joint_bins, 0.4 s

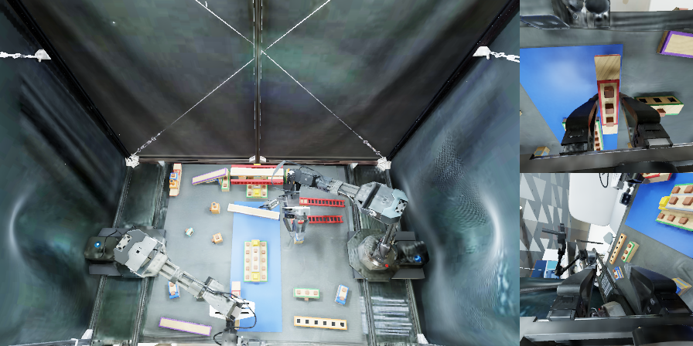R joints -34 14 12 54 107 -58, 17 -141 215, -93 -1 -38, 35 31 -88, 46. L joints -28 26 3 1 61 60, -199 72 41, 2 -2 -100, -1 100 -2, 31. Camera -248 -11 1233, 45 0 -89, 1 -100 1

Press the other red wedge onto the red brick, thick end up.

128 128 128 128 128 128 174 128 128 128 128 128 128 0
